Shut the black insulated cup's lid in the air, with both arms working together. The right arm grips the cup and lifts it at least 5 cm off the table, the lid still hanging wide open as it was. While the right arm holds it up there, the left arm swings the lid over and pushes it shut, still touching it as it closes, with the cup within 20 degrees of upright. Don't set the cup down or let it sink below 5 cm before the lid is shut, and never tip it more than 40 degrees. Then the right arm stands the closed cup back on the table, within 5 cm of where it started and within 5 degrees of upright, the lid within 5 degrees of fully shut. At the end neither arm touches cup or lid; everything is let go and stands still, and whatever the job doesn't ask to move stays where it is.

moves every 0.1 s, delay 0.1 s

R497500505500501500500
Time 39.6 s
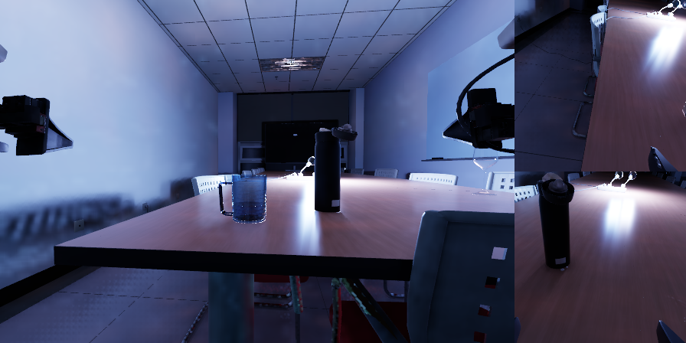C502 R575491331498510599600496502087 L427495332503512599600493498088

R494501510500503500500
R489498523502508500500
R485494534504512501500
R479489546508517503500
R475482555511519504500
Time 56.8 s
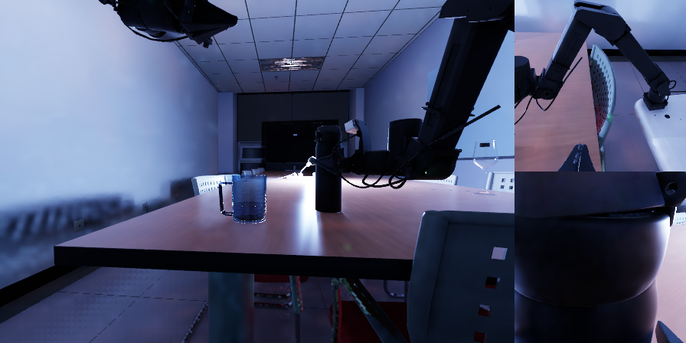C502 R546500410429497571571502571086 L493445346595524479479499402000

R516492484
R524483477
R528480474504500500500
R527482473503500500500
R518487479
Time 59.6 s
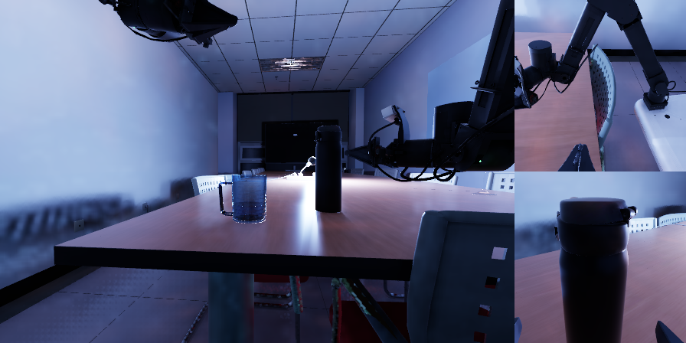C502 R560495396429497570570502571086 L493445346595524479479499402000

done
